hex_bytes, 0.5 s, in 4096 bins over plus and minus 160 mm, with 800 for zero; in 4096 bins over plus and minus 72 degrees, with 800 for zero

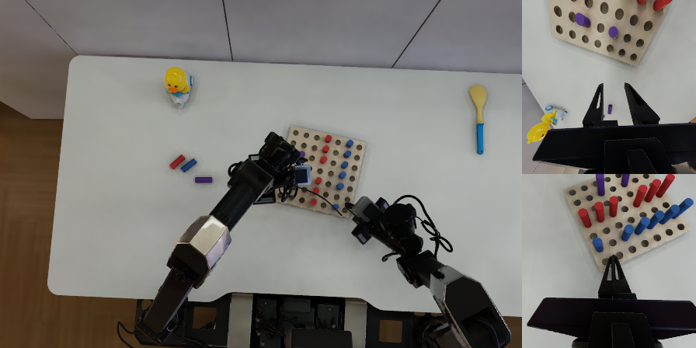R 210 1275 103, -58 64 50, 65 -1 76, 0. L 8 1212 165, 9 98 16, 8 15 -99, 38. Camera 1302, 0 99 14, 100 0 0

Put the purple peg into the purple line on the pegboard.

800800800800800800FFF32C7C593D7EC4F58E79A3
